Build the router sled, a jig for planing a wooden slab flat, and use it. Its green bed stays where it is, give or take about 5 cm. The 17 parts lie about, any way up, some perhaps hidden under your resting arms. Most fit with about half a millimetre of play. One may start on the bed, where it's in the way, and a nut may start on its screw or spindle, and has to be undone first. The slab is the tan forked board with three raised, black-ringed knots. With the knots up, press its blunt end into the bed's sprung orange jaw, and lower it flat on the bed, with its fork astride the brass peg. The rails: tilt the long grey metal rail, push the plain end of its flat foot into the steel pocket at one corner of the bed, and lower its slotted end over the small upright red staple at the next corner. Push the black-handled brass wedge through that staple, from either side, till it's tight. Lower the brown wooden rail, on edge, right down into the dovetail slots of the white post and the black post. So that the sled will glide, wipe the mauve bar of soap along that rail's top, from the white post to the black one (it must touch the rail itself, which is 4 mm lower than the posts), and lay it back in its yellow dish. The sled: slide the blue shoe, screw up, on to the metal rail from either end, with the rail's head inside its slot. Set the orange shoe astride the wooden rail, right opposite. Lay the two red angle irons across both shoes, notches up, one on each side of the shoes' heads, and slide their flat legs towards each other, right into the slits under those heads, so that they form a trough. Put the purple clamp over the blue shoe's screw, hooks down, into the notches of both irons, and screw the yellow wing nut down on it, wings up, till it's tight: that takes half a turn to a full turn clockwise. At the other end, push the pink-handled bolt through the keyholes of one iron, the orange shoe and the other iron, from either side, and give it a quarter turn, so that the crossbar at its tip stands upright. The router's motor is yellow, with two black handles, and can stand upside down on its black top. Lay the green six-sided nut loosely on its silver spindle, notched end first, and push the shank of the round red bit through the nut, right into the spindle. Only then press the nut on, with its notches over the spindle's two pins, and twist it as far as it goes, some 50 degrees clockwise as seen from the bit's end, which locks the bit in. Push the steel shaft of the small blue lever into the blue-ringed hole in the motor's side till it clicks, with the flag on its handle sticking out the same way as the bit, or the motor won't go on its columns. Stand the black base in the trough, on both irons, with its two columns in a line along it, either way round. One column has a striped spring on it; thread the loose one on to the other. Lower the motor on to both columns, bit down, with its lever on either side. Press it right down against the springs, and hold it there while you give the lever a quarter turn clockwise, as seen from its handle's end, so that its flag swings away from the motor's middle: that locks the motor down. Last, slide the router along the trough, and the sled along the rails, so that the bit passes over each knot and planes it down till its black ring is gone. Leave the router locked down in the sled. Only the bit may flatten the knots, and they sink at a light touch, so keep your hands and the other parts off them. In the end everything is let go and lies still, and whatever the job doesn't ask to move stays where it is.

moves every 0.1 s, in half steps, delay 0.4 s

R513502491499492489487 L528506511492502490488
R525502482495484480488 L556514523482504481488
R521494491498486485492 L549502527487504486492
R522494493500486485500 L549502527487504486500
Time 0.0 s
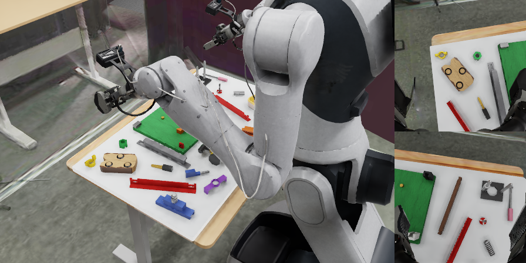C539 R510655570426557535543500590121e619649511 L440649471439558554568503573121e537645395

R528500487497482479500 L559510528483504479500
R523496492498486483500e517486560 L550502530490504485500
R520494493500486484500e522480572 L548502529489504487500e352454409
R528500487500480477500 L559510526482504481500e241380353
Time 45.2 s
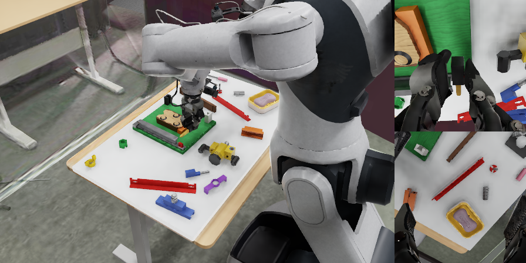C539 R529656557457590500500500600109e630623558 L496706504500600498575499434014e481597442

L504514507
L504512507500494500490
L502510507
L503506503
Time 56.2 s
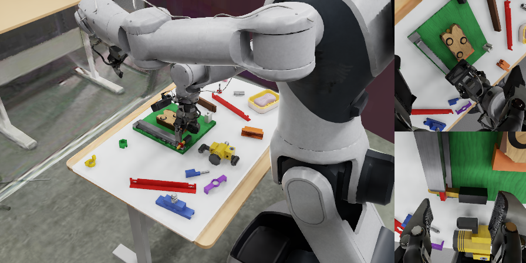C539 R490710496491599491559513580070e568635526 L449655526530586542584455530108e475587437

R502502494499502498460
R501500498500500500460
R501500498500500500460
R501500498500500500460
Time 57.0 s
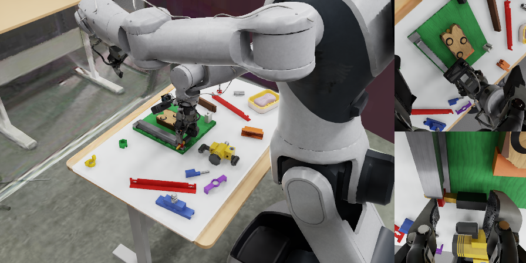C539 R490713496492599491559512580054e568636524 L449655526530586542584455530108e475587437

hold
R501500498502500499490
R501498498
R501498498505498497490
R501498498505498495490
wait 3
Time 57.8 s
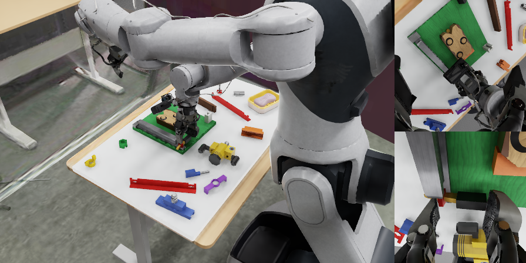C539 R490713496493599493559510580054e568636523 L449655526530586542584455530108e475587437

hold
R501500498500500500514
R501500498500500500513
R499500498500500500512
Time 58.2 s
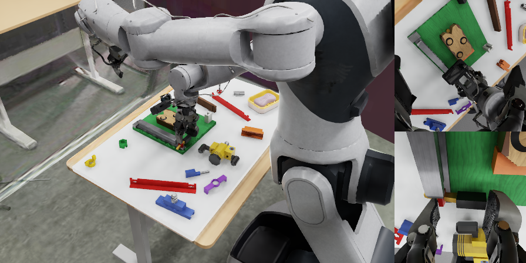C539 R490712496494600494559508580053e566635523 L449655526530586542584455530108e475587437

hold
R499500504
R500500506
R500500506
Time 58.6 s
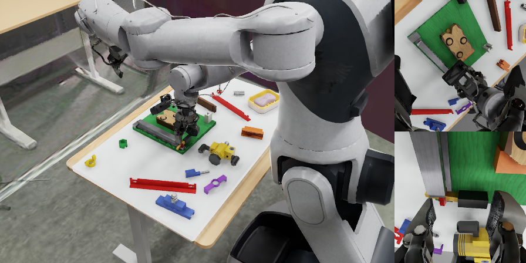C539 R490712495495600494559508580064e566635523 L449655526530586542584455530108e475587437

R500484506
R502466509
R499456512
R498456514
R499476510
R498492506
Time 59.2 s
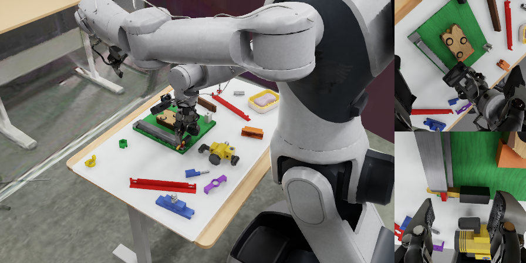C539 R490710494495600494559508580066e566635523 L449655526530586542584455530108e475587437

R502502507
R500500508
R500500506
R500500506
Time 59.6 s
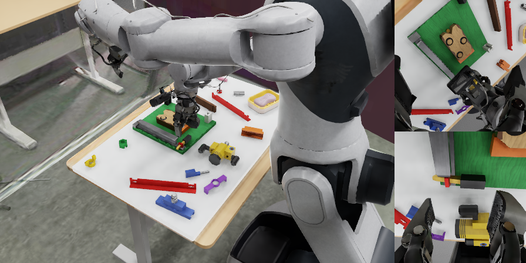C539 R490704495495600494559508581066e567634525 L449655526530586542584455530108e475587437

R500502506
R498502508
R498500508
R498500506
R498500506
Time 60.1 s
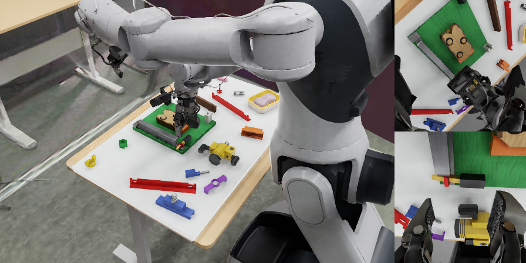C539 R490704495495600494559508581066e567634526 L449655526530586542584455530108e475587437

R498500506
R498500506
R498500506
R498500506
R498500506
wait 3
R500498531503502503488
R503494561505504503488
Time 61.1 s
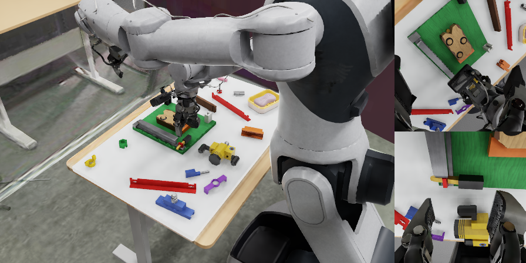C539 R490704496495600494559508580066e567634526 L449655526530586542584455530108e475587437

R503494573507504504492
R503496573507504504500
R503500573505504503500
R503500573505506503500
R503500573507506504500
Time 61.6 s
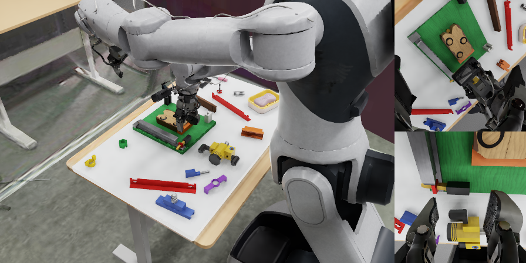C539 R490703503493600497560507580055e569634529 L449655526530586542584455530108e475587437

R503500573507504504500
R504500571505504503500
R504500571505506503500
R505500574507506504500
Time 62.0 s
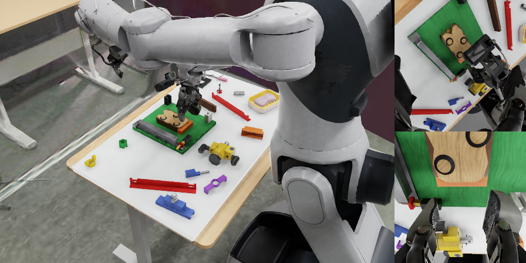C539 R491703517490600501562505578055e573634535 L449655526530586542584455530108e475587437

R504500571505504503500
R504500571505504503500
R505500576507506504500
R506502572507506504500
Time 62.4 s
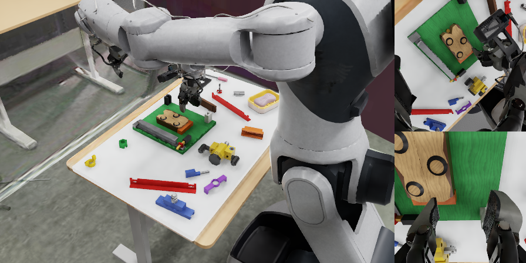C539 R492703531487599506564503576055e576634540 L449655526530586542584455530108e475587437

R506502572505506503500
R506502572505506503500
R505500567506506502500
R503500542
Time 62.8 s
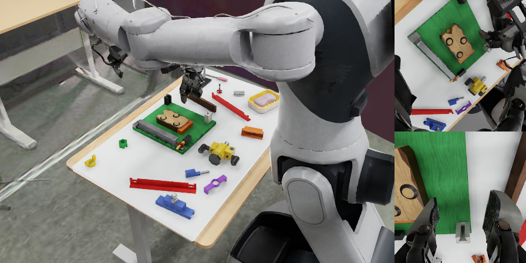C539 R492703546485598511566502575055e579633544 L449655526530586542584455530108e475587437

R502500533502502501500
R502500533503502503500
R503500534
R504500526
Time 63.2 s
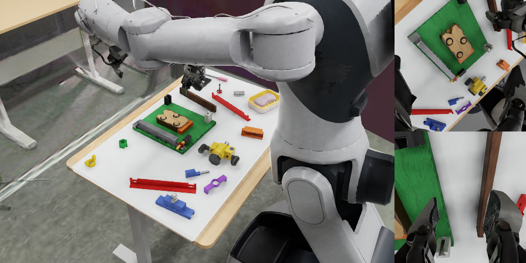C539 R493704559483597516569500573055e581632547 L449655526530586542584455530108e475587437

R503502521502502501500
R499500518
R500500515
R500500515
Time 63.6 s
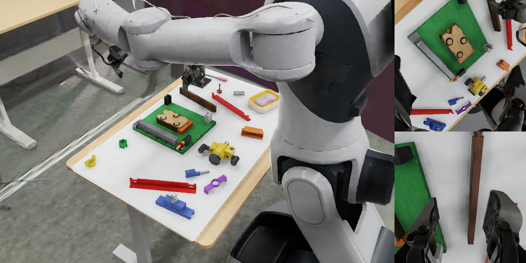C539 R493703565482597517569500572055e582631548 L449655526530586542584455530108e475587437

R500498516501502502500
R500500515
R502500507
hold
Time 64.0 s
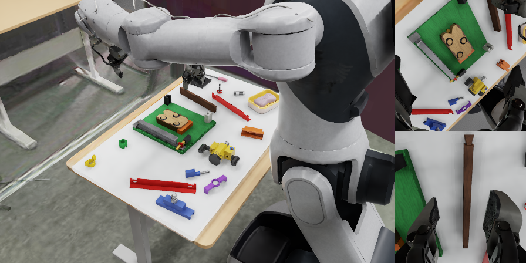C539 R493704568482597519570499572055e582630549 L449655526530586542584455530108e475587437

hold
hold
hold
R512514487500500500482
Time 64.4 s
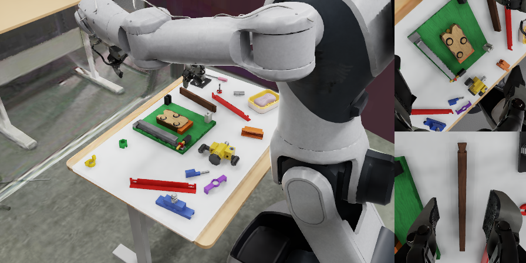C539 R493703571481596520570500571055e582630549 L449655526530586542584455530108e475587437

R523526477500500500482
R530534471499500498488
R530534473
R519522482
R516522486
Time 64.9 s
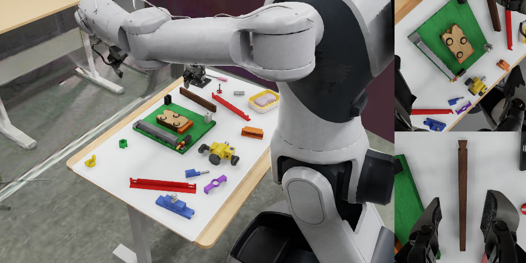C539 R494705569480596519570500571044e583631549 L449655526530586542584455530108e475587437

R513520489
R514520487e511518480
R505518495e504516478
R498518493
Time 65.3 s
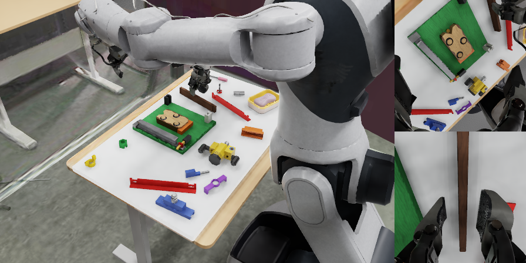C539 R499710565481596519570500571037e587634547 L449655526530586542584455530108e475587437

R497518497
R496516499
R496514501
R496514501
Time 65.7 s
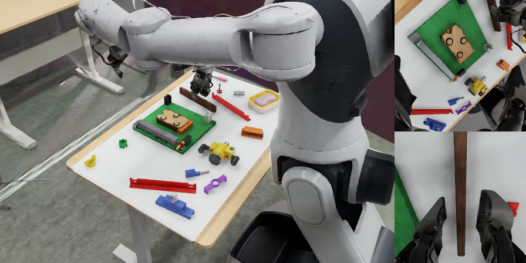C539 R501713564482596519570499571037e589636544 L449655526530586542584455530108e475587437

R496510501
R496504499500500500463
R496500499499500502463
R496498499501500502476
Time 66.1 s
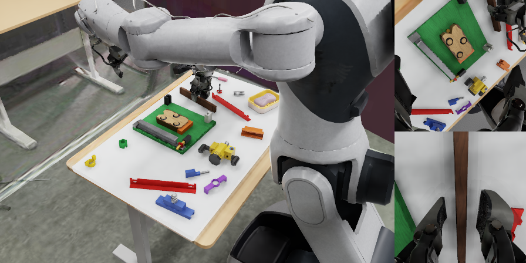C539 R501717564482596519570499571037e588637543 L449655526530586542584455530108e475587437

R496500499500500500488
R498500499500500500488
R498500499500500500488
hold
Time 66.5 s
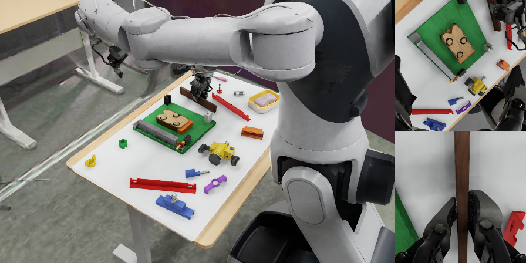C539 R500718564481596519571500571013e587637542 L449655526530586542584455530108e475587437

hold
hold
hold
R499476498 L490484514510490501500
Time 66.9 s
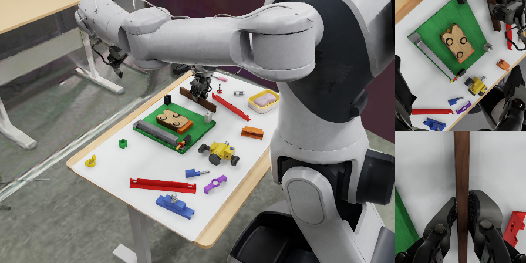C539 R500718564481596519571500571013e587637543 L449655526530586542584455530108e475587436

R499452498 L480468528520482501500
R488440484502496501490 L478462527522480502500
R480442468502492501490 L481468524520482501500
R480458466499492502490 L489478518516488500500
R479462463501492502490 L490480516515488500500
R482466460502490501490 L489478518515486500500
R477466455499490502490 L489478518514488502500
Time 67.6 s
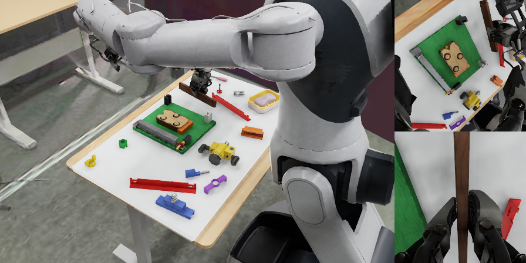C539 R499709561482597518570499572013e588636545 L445649531523580556581453535108e473587431

R484478473e490502491 L495488511508494500500
R485492478500494500490 L499498502
R487502472 L500500500
R487504472500494500490
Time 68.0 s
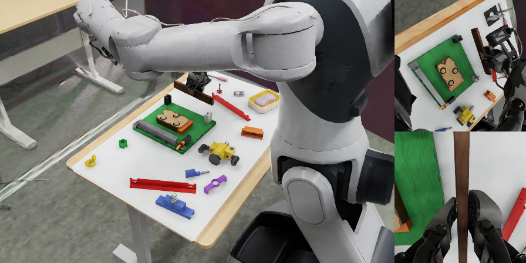C539 R495702553480596517565500576013e586635545 L442644535516573566578450537108e471587426

R490502477
R492502483
R491502485500496500490
R493502486
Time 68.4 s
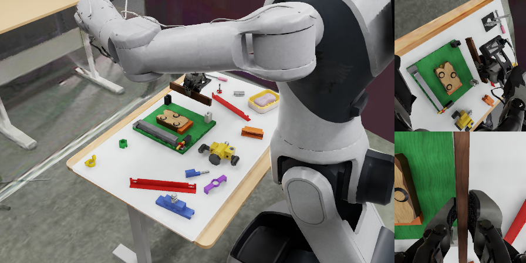C539 R493701548479596516563500578013e584635543 L442643536515572568578449537108e471588425

R493502486
R493502486502498501490
R494500490
R495500495
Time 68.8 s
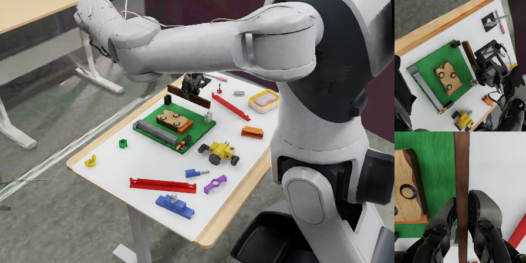C539 R491701545479596516561500579013e582635542 L441643536515572568577449537108e471588425

hold
hold
hold
hold
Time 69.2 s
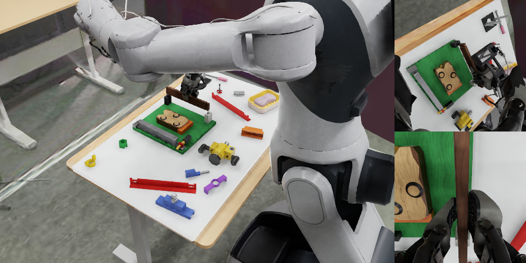C539 R490702543479596516560500580013e581636541 L441643536515572568577449537108e471588425

R500504500
R500510500
R502516499
R503512497
R502506499
hold
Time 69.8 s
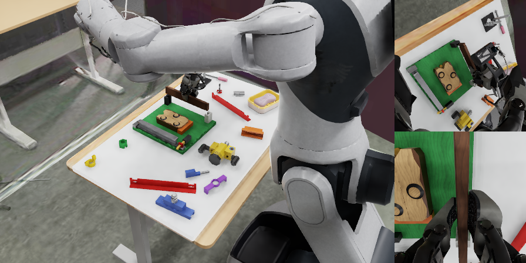C539 R490702543478596517560500580013e581636541 L442643536515572568577449537108e471588425

hold
hold
R501502498
R501504498
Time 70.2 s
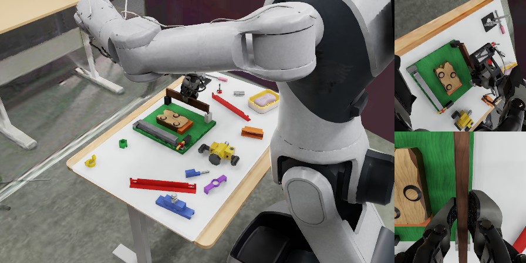C539 R490704543479596517560499580013e581636540 L442643536515572568577449537108e471588425

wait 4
R500502500
R500506500
R500508500
R502510499
R501508498
R500500500
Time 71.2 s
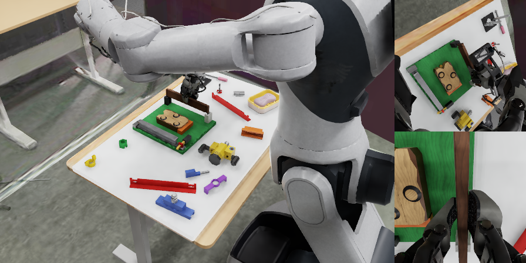C539 R490704543478596516560500580013e581636540 L442643536515572568577449537108e471588425

hold
hold
hold
R502502501
